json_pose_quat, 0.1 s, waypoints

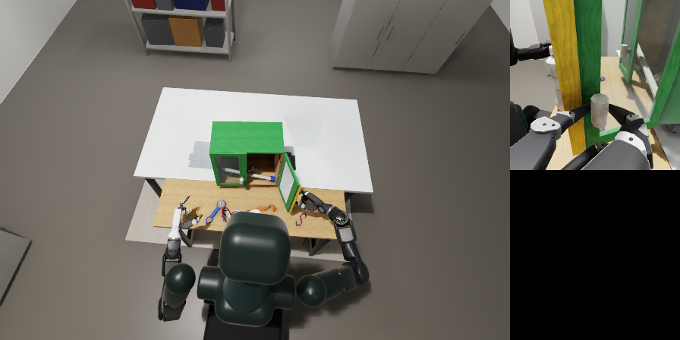R 409 -182 151, -6 98 -18, 100 6 -1, 21, tips 20 79 202, 17 117 202, 3 69 135, -20 76 137, -43 84 138. L 320 265 171, 55 -79 27, 71 61 34, 88, tips 2 61 186, 7 169 176, 20 97 133, 42 104 129, 65 111 125. Camera -82 -16 1277, 49 2 -87, 9 -100 2
{"right": {"position": [0.409, -0.182, 0.151], "rotation": [0.467, -0.530, -0.558, -0.436], "gripper": 0.021, "thumb": [0.020, 0.079, 0.202], "index": [0.017, 0.117, 0.202], "middle": [0.003, 0.069, 0.135], "ring": [-0.020, 0.076, 0.137], "little": [-0.043, 0.084, 0.138]}, "left": {"position": [0.320, 0.265, 0.171], "rotation": [0.761, 0.372, 0.478, -0.235], "gripper": 0.088, "thumb": [0.002, 0.061, 0.186], "index": [0.007, 0.169, 0.176], "middle": [0.020, 0.097, 0.133], "ring": [0.042, 0.104, 0.129], "little": [0.065, 0.111, 0.125]}}

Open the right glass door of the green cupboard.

{"right": {"position": [0.462, -0.227, 0.153], "rotation": [0.410, -0.536, -0.656, -0.338], "gripper": 0.001, "thumb": [0.020, 0.080, 0.202], "index": [0.017, 0.118, 0.202]}}
